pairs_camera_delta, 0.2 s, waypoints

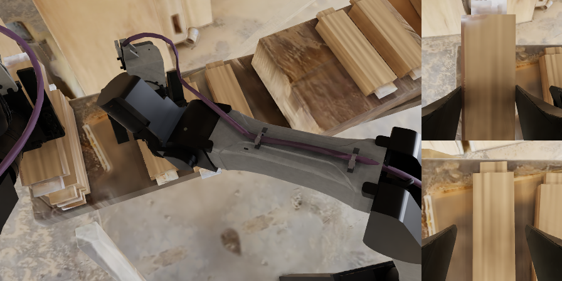R -128 -54 635, -38 -43 82, 92 -30 27, 82. L -280 -42 503, -30 -55 78, 94 -29 15, 61. Camera 660, 9 -38 -92

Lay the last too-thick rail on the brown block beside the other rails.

R: position x=-1 y=+9 z=+21 rotation rx=-1.3 ry=+1.8 rz=-1.4 grip=+1 | L: position x=+0 y=+1 z=+4 rotation rx=-0.7 ry=+0.0 rz=-0.2 grip=-15
